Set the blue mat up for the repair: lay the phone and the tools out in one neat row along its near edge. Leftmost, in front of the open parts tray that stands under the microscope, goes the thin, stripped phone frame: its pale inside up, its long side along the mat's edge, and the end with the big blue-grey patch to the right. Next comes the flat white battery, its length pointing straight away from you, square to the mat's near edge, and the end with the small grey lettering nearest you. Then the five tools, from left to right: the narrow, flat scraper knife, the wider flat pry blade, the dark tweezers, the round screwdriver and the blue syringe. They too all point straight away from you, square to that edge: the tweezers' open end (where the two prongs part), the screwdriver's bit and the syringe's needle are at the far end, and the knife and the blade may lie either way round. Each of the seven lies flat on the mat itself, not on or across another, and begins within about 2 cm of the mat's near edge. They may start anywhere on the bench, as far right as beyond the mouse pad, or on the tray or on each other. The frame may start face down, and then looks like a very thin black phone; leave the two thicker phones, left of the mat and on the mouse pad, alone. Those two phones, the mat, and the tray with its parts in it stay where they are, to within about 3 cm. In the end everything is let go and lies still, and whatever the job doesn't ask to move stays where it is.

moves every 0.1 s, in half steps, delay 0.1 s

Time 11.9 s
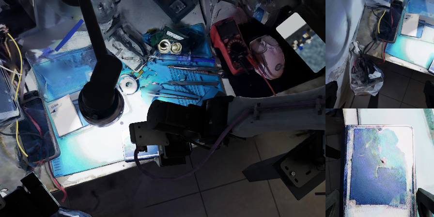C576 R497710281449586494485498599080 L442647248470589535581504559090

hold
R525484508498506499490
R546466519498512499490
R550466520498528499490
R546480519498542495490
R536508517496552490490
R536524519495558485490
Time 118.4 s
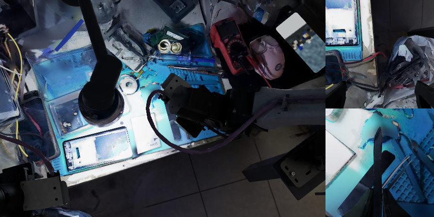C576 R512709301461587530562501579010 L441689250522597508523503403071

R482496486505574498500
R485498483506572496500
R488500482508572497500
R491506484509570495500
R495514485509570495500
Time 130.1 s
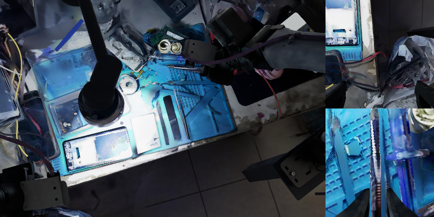C576 R529718329459591510518498598015 L441689250522597508523503403071

R498498499500500500494
R498498499500498500495
R500498500500500500495
R500482500500500500505
R500466500
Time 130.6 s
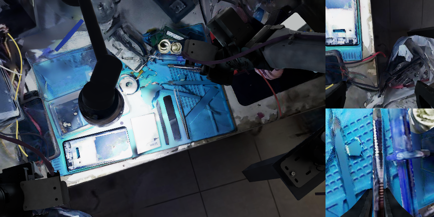C576 R529718329459591510518498598011 L441689250522597508523503403071

R500448500
R497432503
R493438506
R493454506
R497474503
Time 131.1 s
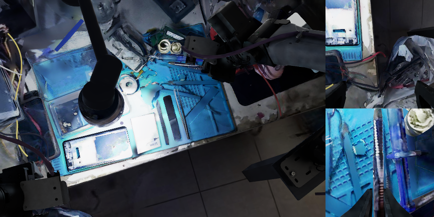C576 R529713329460591508518499598011 L441689250522597508523503403071

R497480503
R493478506
R493478508505500504500
R493478508504500506500
R493480508504500506500
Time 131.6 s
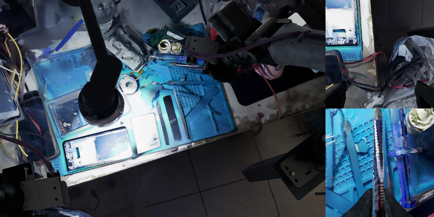C576 R529712328460591508518499598011 L441689250522597508523503403071

R494488504
R497496501
hold
hold
R493478469507508492500
R488456439515516484500
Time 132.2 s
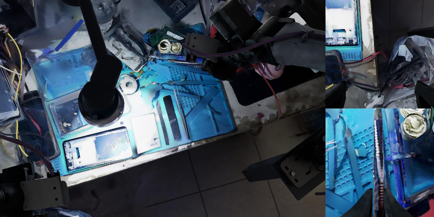C576 R529709329459591510519498598011 L441689250522597508523503403071

R485448419519522480500
R496454423520530478500
R512476449516534476500
R521494480501564487500
R525502503487590501500
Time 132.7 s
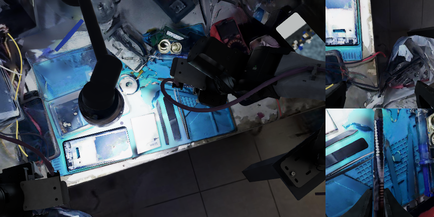C576 R523700311467592520526488596011 L441689250522597508523503403071

R522502515478608513500
R513500516475616520500
R509500515471618523500
R506498513470622527500
R500504485488596514500
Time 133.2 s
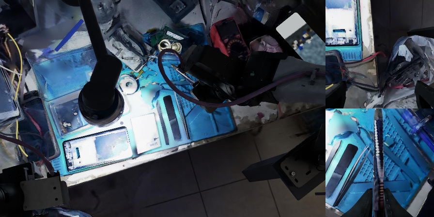C576 R525700312472593522574507567011 L441689250522597508523503403071

R495508455504570501500
R494510446514546493500
R500536461520540487500
R511558489523540481500
R514568502525536480500
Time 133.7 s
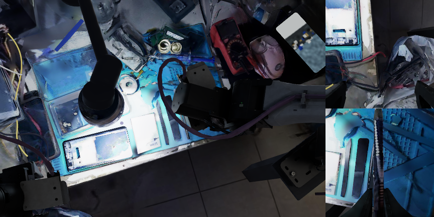C576 R522702300477593529592510539011 L441689250522597508523503403071

R512552507524528484500
R507540514520518493500
R505532519517514496500
R507528520514510497500
R512534518513506494500
